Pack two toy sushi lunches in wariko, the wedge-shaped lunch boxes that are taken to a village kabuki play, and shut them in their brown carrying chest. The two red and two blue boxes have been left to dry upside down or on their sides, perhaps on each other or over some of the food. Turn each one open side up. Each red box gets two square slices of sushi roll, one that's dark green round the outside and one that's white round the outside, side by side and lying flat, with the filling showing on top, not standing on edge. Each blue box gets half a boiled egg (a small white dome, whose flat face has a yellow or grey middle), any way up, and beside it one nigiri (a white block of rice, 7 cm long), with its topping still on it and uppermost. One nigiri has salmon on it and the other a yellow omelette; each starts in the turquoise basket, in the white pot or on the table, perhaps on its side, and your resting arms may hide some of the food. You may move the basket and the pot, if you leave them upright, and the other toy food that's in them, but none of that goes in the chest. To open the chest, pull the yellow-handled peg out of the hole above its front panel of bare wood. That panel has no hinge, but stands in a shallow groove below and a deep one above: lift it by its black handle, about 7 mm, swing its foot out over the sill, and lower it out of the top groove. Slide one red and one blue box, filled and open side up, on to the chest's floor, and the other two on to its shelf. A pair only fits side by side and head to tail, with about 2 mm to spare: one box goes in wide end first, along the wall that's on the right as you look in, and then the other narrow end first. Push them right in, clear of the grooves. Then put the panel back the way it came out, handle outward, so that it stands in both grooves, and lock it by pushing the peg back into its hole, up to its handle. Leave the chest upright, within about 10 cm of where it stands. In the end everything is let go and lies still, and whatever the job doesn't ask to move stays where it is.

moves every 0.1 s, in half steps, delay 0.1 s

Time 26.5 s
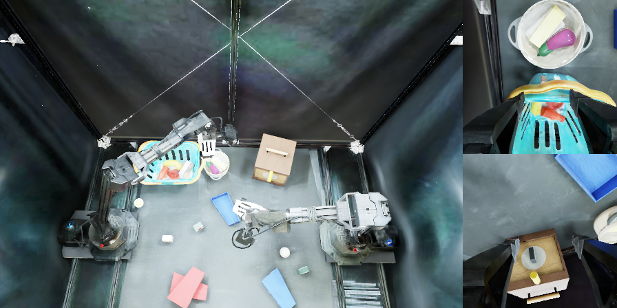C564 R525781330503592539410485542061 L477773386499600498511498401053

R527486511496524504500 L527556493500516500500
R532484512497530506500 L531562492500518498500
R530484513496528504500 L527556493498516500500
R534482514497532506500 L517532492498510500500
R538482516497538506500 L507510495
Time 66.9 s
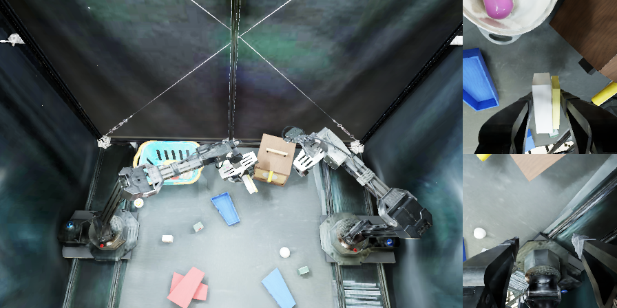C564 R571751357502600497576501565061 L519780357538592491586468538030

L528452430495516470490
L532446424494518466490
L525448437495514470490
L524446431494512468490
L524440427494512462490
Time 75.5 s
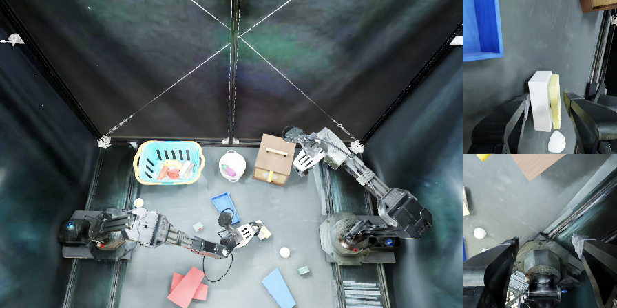C564 R571751357502600497576501565061 L530805316563556554551418524039

L481474478
L480474480
L480474480
L488480487
L495488494
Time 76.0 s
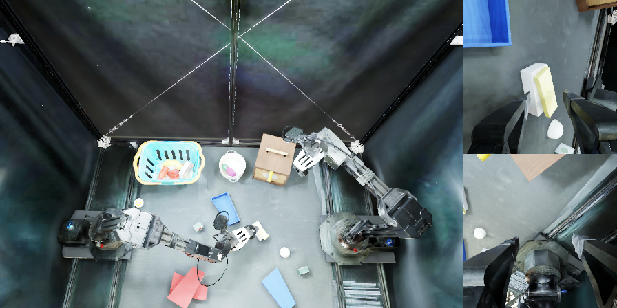C564 R571751357502600497576501565061 L526801312564555554551418524039

L500458502498504496500
L503422508495508494500
L514386535495524489504
L521370564494534483500
L510364583498542482507
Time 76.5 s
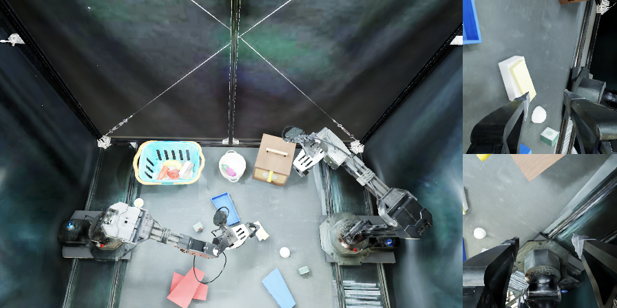C564 R571751357502600497576501565061 L527787313571553545550416521041

L492362586502546484505
L462366573509552487518
L441372561513554488516
R477524478498504498500 L411390552517552494509
R455546459496506496500 L390406543520552500500
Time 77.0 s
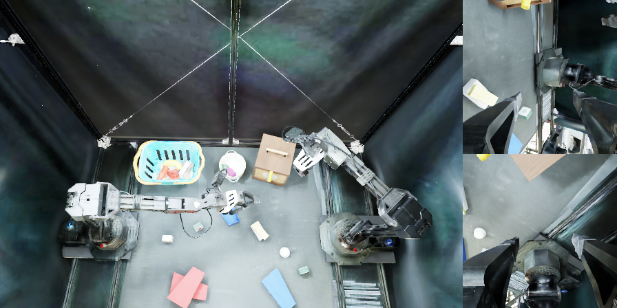C564 R571751357502600497577501564061 L521758329589543517543410501061

R426574432491508493500 L368434527525550509500
R412592417489508493500 L355456519528546515500
R407600412489508493500 L350486511529546523500
R407602412489508493500 L346506508528546531500
R407600412489508491500 L355526515529546543500
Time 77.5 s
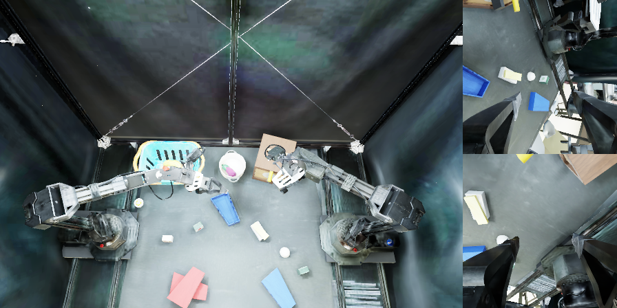C564 R555767342505599490582501557061 L491744334587549493544416467061

R407600412489510491500 L367538519528544553500
R409598412489510491500 L381544536527538561500
R409596412489510493500 L391536551525532564500
R417580425492508497500 L385528569522522568500
R426568434494506497500 L378524580520514572500
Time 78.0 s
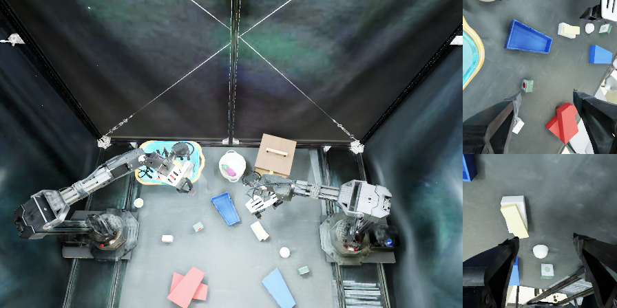C564 R535790324512597481587499549061 L463751340556582485558449437061

R453538461 L373510585516504573500
R476514483 L369498585514498573500
R490496497 L382488574509492563500
R494494501 L398482562508488553500
R494494501 L442486539504490532500
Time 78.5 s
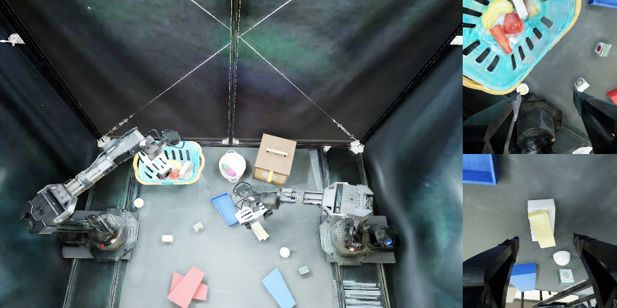C564 R528797317513597478588499548061 L435751356508600496571491430061

R494494501 L478496521500494514500
R494494501 L499500510496496504500
R496494500 L505504507
R496494500 L505504507
R496494500 L505502507
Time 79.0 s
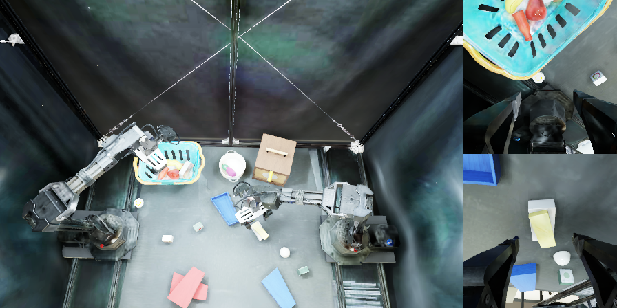C564 R528797317513597478588499548061 L429750359498600497573499432061

R496494500 L505502507
R496494500 L507504507
R496494500 L507504507
R496494500 L507504507
R496496500 L505504506
R498496500 L505504506
R498496500 L505504506
R498496500 L504502504
L504502504
L504502504
L504502504
L504502504
L504502504
L504502504
L504502504
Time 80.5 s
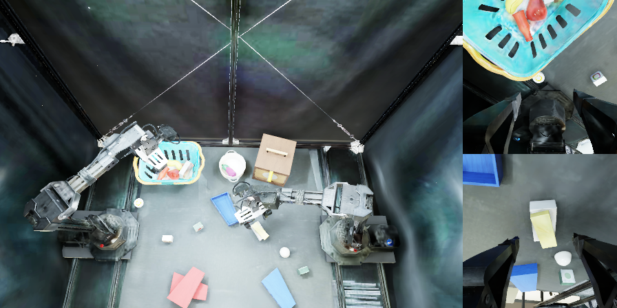C564 R528797317513597478588499547061 L430750359498600497574499432061

hold
hold
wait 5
R502516496500498500500
R504532496500496502500
R507546491
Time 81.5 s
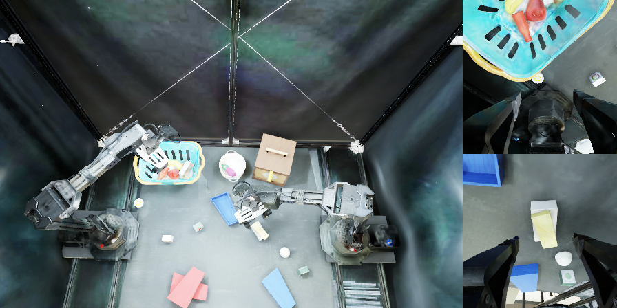C564 R527797317511597479588500548061 L430750360498600496574499433061

R515556488498494496500
R517562488497492494500
R517564488497492494500
R515548490497494494500
R513532492497498494500
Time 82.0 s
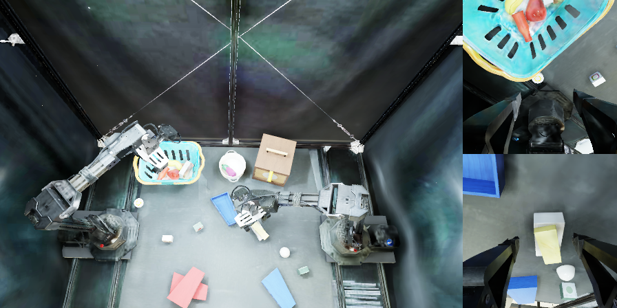C564 R527805316510597480586502551061 L430750360498600496574499433061

R515522494499498494500
R515520494499498494500
R513518494499498494500
R514518496497498494500
R514518496497500494500
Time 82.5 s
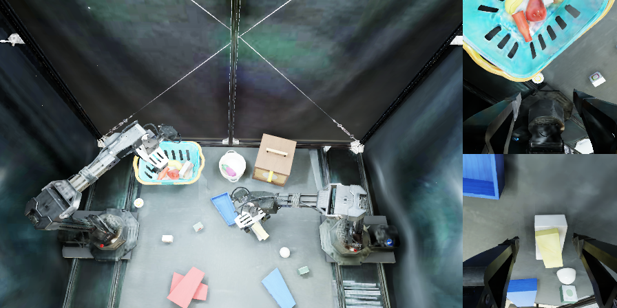C564 R527806316510597480586502551061 L430750360498600496574499433061

R514516498497500494500
R514516498499500494500
R514516498499500494500
R514516498497498494500
R514518496497500494500
R514516498499500494500
R514516498499500494500
R520524498497500494500
R524528495497500494500
R524530497
R522524498
R518520498
R516518500
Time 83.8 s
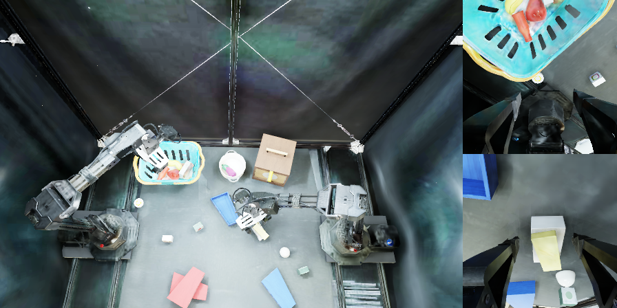C564 R528808315510597480586502551061 L430750360498600496574499433061

R514518500
R508510501
R502502500
hold
R502506502
R504510502
R506512501
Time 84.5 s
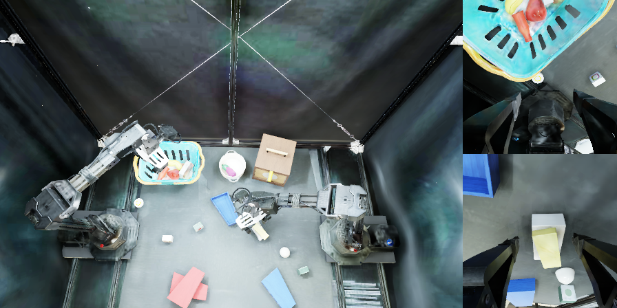C564 R528807315511597479586501552061 L430750360498600496574499433061

R506512501
R506512501
R506512501
R506512501
R506512501
R506510501
R502506500
R502504500
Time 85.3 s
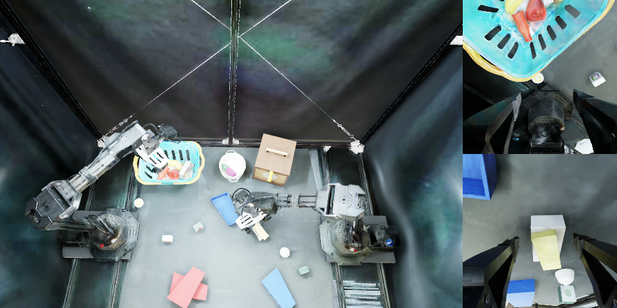C564 R528808315513597479586500552061 L430750360498600496574499433061

R502504502
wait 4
R502502500500500500494
R502502500500500500494
R500500500500500500488
R502500500500500500488
R502500500500500500488
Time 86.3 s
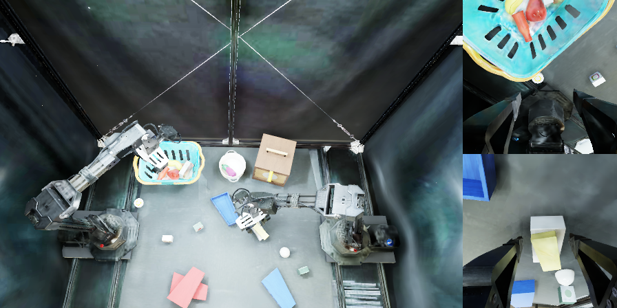C564 R529808315513597479586500552050 L430750360498600496574499433061

R502500500500500500488
R502500500500500500488
R502500500500500500488
R502500500500500500488
R502500500500500500494
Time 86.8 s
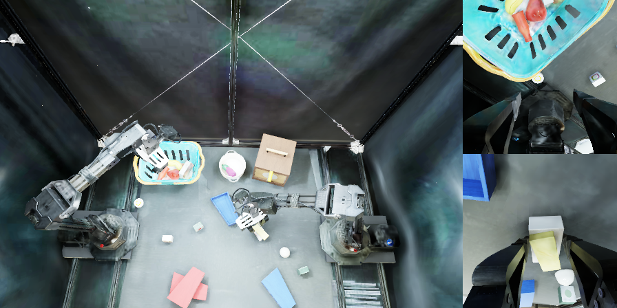C564 R529808315513597479586500552036 L430750360498600496574499433061

R502500500500500500494
R500474500500500500494
R500446500500500500504
R476434515504502504500
R447436530509504507500
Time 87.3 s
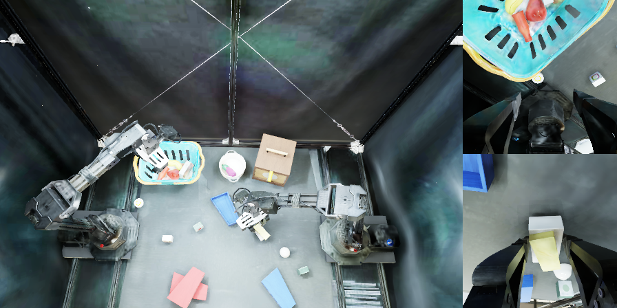C564 R529805315514597478585499552036 L430750360498600496574499433061

R447454532509504507500
R442468537509504507500
R436482542511506505500
R429486544511506507500
R427486547511506507500
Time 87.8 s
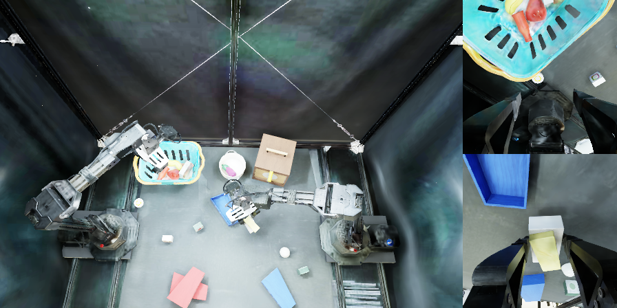C564 R517797322510598485586499550036 L430750360498600496574499433061

R433486546511506507500
R440488541509506507500
R450488534509504505500
R468490522504504504500
R474490519504504504500
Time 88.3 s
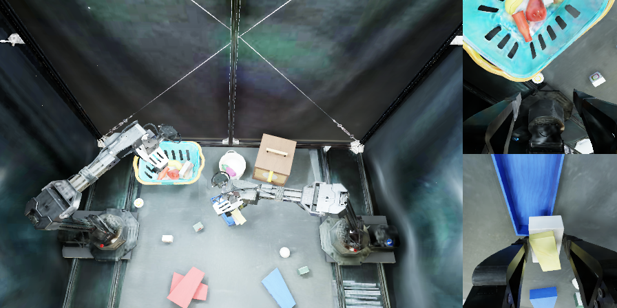C564 R505795329506599491588499548036 L430750360498600496574499433061

R474490519504504504500
R474490519504504504500
R476488517504502504500
R480490516504502504500
R480490514504502504500
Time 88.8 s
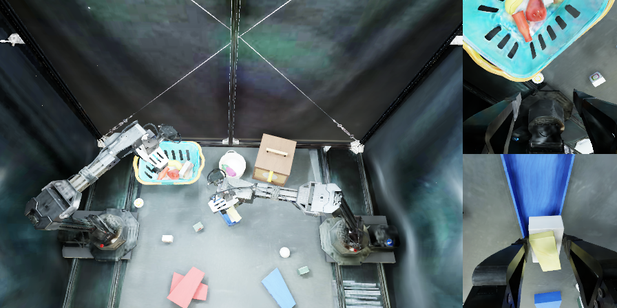C564 R501795332505600493588499548036 L430750360498600496574499433061

R481490514502504504500
R481490514
R487490512
R491490509
R495490507
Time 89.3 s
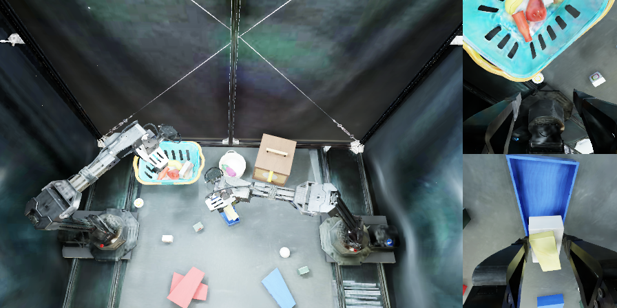C564 R498795333504600494588499547036 L430750360498600496574499433061

R495490507
R495492507
R495492507
R495492507
R495490507
R495490507
R496492504
R496492504
R498496502
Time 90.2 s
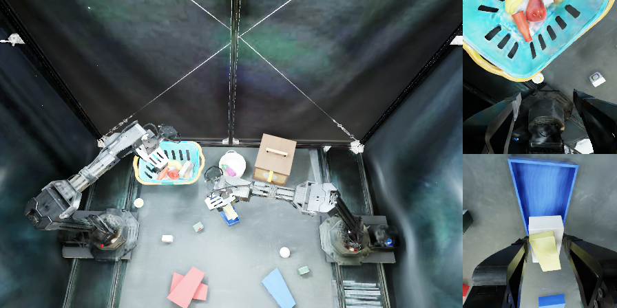C564 R498794334503600494589500546036 L430750360498600496574499433061

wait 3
R500510502
R498524504
R499532506
R503540506
R508544503
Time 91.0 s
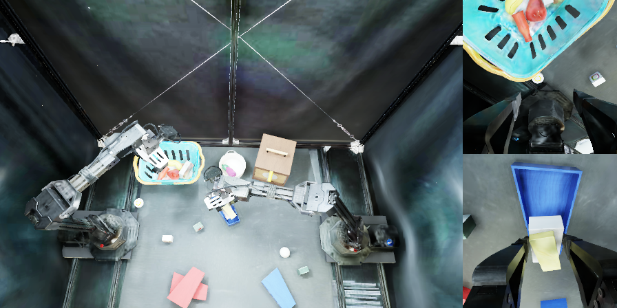C564 R496796335502600495589501546036 L430750360498600496574499433061

R508542501
R508538501
R508528501
R508520501
R508512499
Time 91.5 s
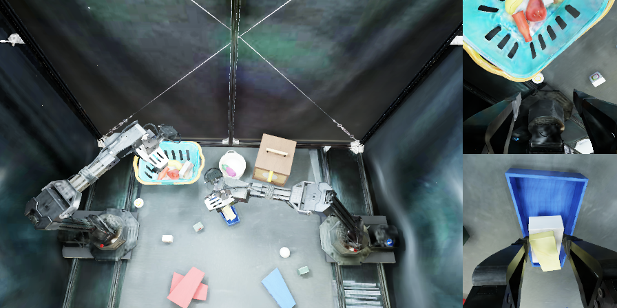C564 R496802335502600495589501545036 L430750360498600496574499433061

R508506499
R508502499502498498500
R508502499
R506502497
R507502491
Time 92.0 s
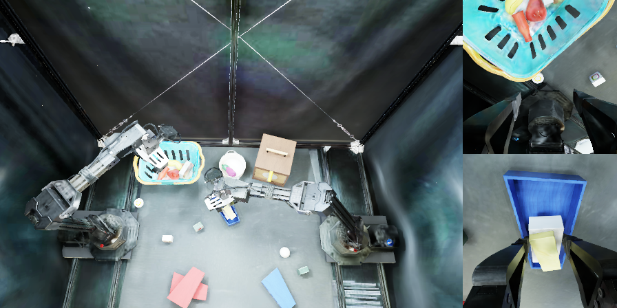C564 R496802336502600495589500545036 L430750360498600496574499433061

R511504487
R512502483
R510498481
R506492483
R502490486
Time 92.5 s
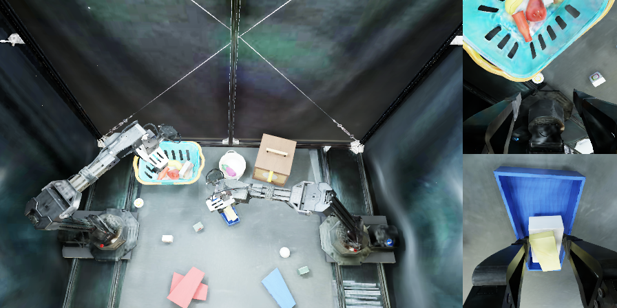C564 R498804335504600495589499545036 L430750360498600496574499433061

R501488490
R501488490
R501488490500498502514
R501488490500498502507
R501488490
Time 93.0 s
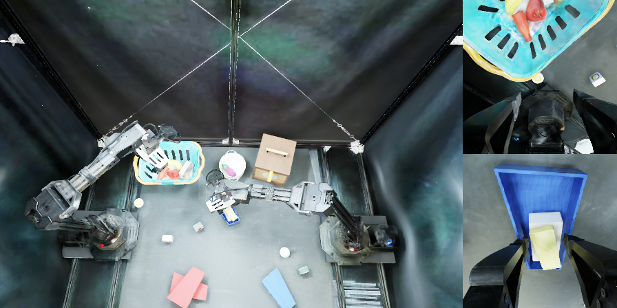C564 R498805335503600495589499545042 L430750360498600496574499433061

R501488490
R501488490
R501488490
R501490492
R501496494
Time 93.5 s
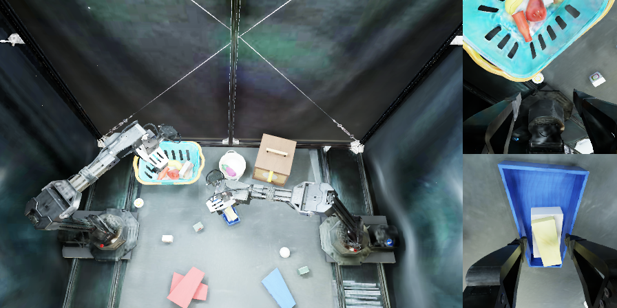C564 R498803334503600495589500545043 L430750360498600496574499433061

hold
hold
hold
R502468500
R500434500
R522424481500486500500
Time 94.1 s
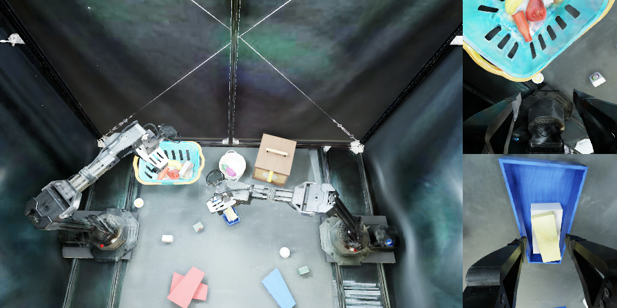C564 R499801333503600495589499546043 L430750360498600496574499433061

R540432465500474502500
R578468439500456500505
R604500420500444498505
R619516410500436498517
R625522409500434498514
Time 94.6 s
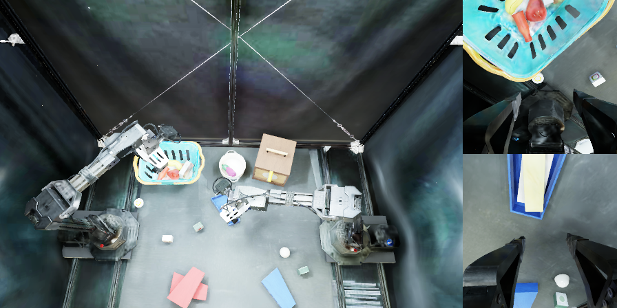C564 R513791322504600496573500568050 L430750360498600496574499433061

R626526409500434496508
R628526407500434496500
R628528409500432496500
R628528409500432496500
R614528421499442494500
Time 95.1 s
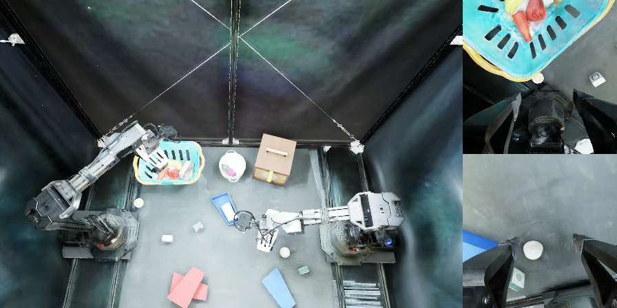C564 R540794301505600498530500595061 L430750360498600496574499433061

R599526432499450494500
R560522463499470494500
R531516486501486494500
R510514501501498494500
R506514503501500494500
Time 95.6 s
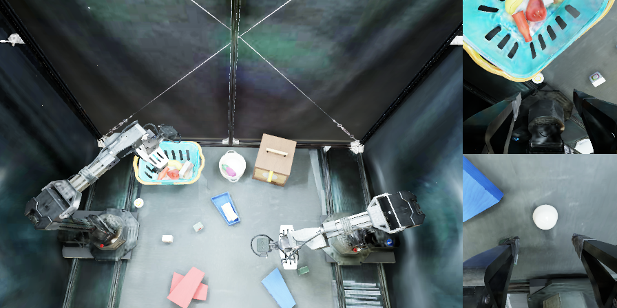C564 R555796290505600499503501600061 L430750360498600496574499433061

R506514503501500494500
R506514503501500494500
R506514503501500494500
R506514501499500494500
R506514501499500494500
R506512503501500494500
R506512503501500494500
R506514503501500494500
R506514503501500494500
R506514503501500494500
R504514504501500494500
R504512504501500494500
R506530503501500494500
R506546503501500494500
R508560503499500494500
R511564505501500492500
R517572506501500488500
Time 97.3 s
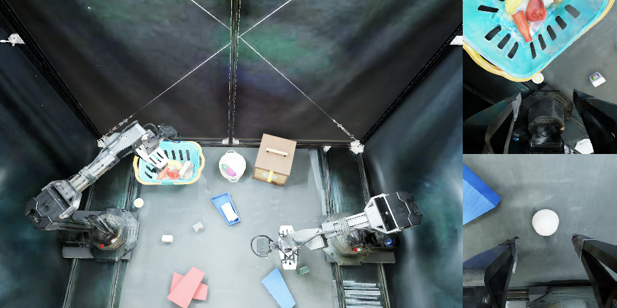C564 R555801290504600499503501600061 L430750360498600496574499433061

R519578506502500486500
R519560506503500488500
R517538506501500490500
R508516503499500494500
R504506504500500498500
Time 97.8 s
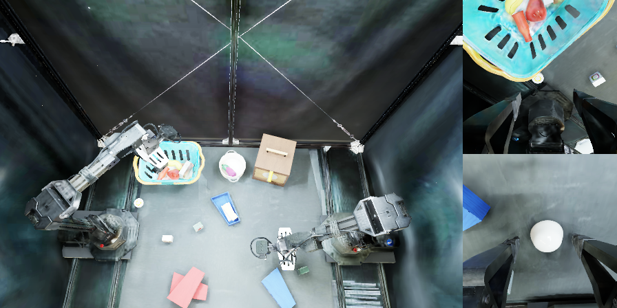C564 R556809290506600499503501600061 L430750360498600496574499433061

R504506504
R506508503
R507512505
R509514505501500494500
R509514505501500494500
R509514505501500494500
R509514505501500494500
R509514505501500494500
R509514505501500494500
R508514503501500494500
R508514503501500494500
R508512503501500494500
R508512503501500494500
R513518505501500494500
R515522506501500494500
R515520506499502494500
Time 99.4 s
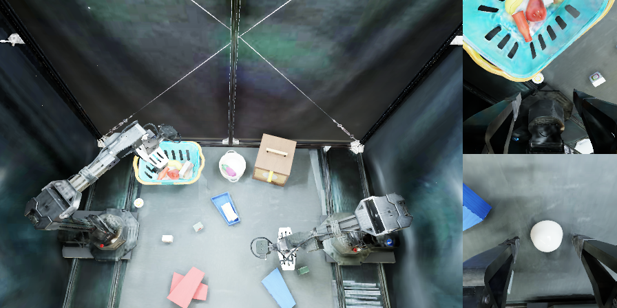C564 R556809290505600499503501600061 L430750360498600496574499433061

R513518505501502494500
R509514505501500494500
R509512505501500494500
R508512503
R504506502
R500502500
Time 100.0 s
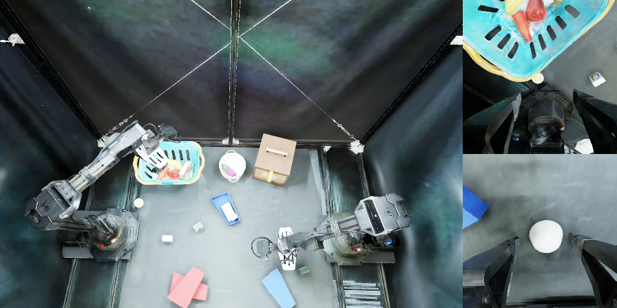C564 R556810290505600499503501600061 L430750360498600496574499433061

hold
R496504500
R498506500
R498506500
R500504502
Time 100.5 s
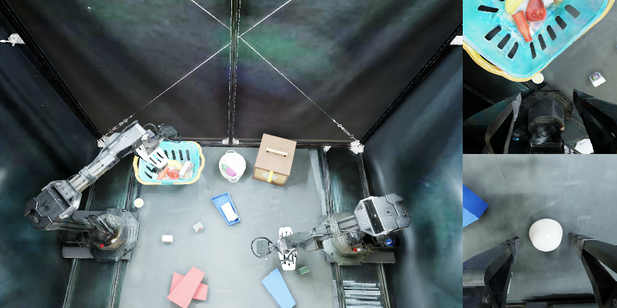C564 R556810291507600499503500600061 L430750360498600496574499433061

hold
hold
hold
hold
hold
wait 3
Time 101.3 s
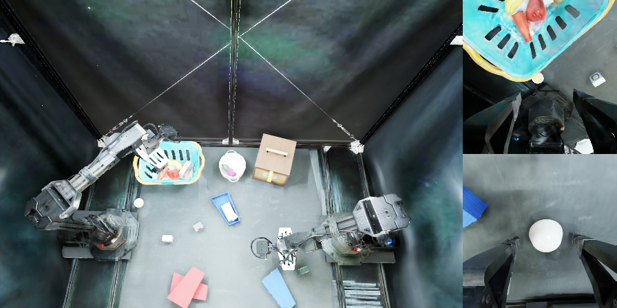C564 R557810291508600500503500600061 L430750360498600496574499433061

hold
R500500500500500500494
R500500500500500500494
R500502500500500500488
R500500500500500500488
R500500500500500500488
R498500500500500500488
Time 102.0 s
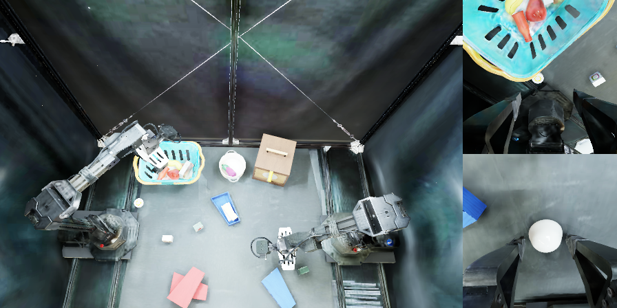C564 R557810291508600500503500600045 L430750360498600496574499433061

R498500500500500500488
R500500500500500500488
R500500500500500500488
R500500500500500500494
R500500500500500500494
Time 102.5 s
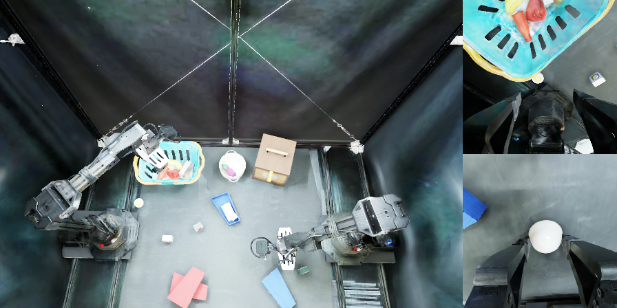C564 R556810291508600500503500600035 L430750360498600496574499433061

R500470500500500500494
R498440502500502500504
R476434519496512504500
R456444535495522507500
R456462537495522507500
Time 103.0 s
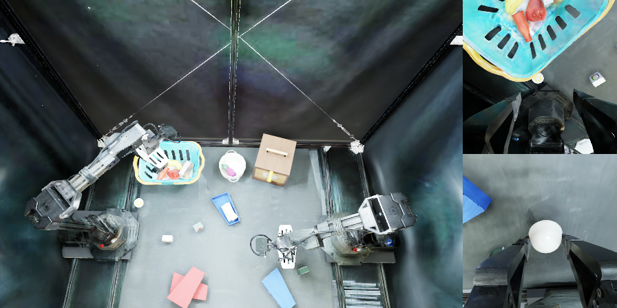C564 R555802292508600499507501600035 L430750360498600496574499433061

R450472540495524507500
R444478543494528505500
R448484540494526505500
R447486544493528505500
R441486545493530505500
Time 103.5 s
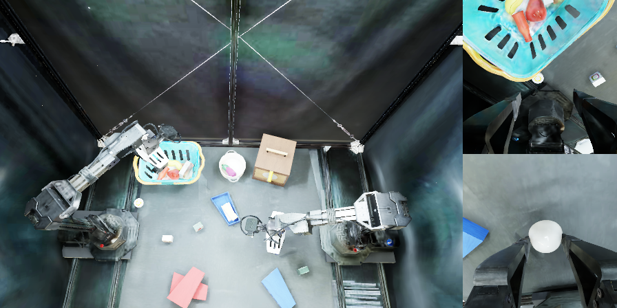C564 R543797302503600494526505596035 L430750360498600496574499433061

R446484540493528505500
R444484543494530505500
R439484545493532507500
R444484543494528505500
R445484545493528505500
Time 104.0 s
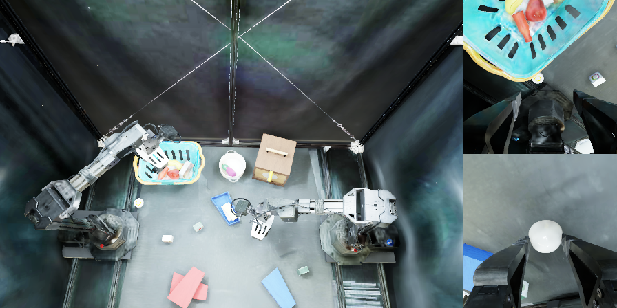C564 R531795312499599489547510588035 L430750360498600496574499433061

R439482545493530507500
R444482541495528507500
R443482545495530507500
R439480545493530507500
R444482543495526507500
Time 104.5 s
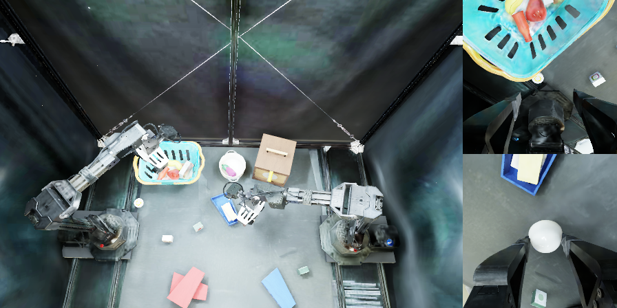C564 R519792322493599485564516575035 L430750360498600496574499433061

R445480545495528507500
R439478547493530507500
R444480541493528507500
R443478545495528507500
R437476547495530507500
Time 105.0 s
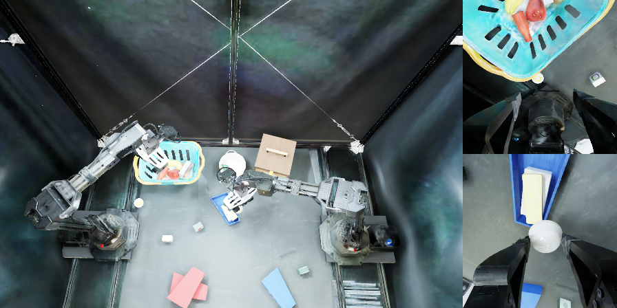C564 R507790332487598483578521559035 L430750360498600496574499433061

R442476543495526507500
R443480545495528509500
R445484545495528509500
R452484538495524509500
R467498524497514506500
